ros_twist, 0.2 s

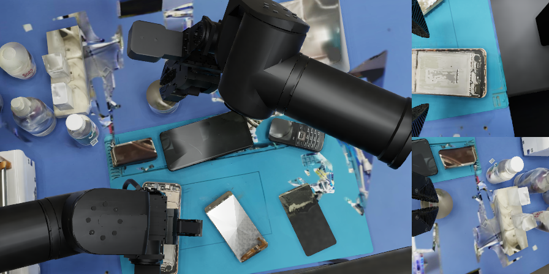R 441 56 98, 10 42 -90, 97 -23 1, 7. L 200 112 22, 1 1 -100, 21 98 1, 93. Camera 162 34 993, 19 -3 -98, -18 -98 0

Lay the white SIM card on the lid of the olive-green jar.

right_twist: {linear: {x: 0.014, y: -0.007, z: -0.098}, angular: {x: 0.00, y: 0.00, z: 0.00}}
right_gripper: {position: 0.000}
left_twist: {linear: {x: -0.015, y: -0.119, z: 0.007}, angular: {x: -0.01, y: -0.01, z: 0.54}}
left_gripper: {position: 0.079}
